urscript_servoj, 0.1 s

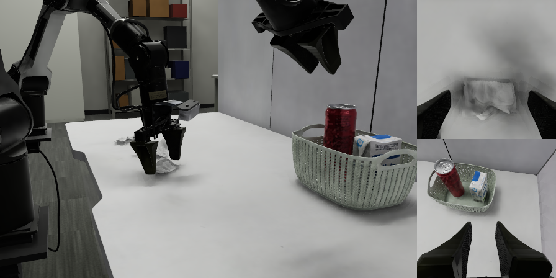R joints -20 87 -66 31 39 -49, 403 -376 239, 67 14 -73, 20 -98 -1, 29. L joints -55 127 -88 5 48 -11, 269 -46 21, 8 -8 -99, -70 -71 0, 98. Camera 81 -800 255, 35 91 -23, 93 -36 0
servoj([-0.3438, 1.5224, -1.1535, 0.5419, 0.6880, -0.8588]) # right
rq_move(180) # right
servoj([-0.9619, 2.2149, -1.5272, 0.0955, 0.8424, -0.1986]) # left
rq_move(3) # left

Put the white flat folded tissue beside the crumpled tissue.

servoj([-0.3593, 1.4704, -1.1319, 0.5531, 0.7237, -0.8834]) # right
rq_move(179) # right
servoj([-0.9686, 2.2434, -1.4949, 0.0931, 0.7888, -0.1810]) # left
rq_move(2) # left
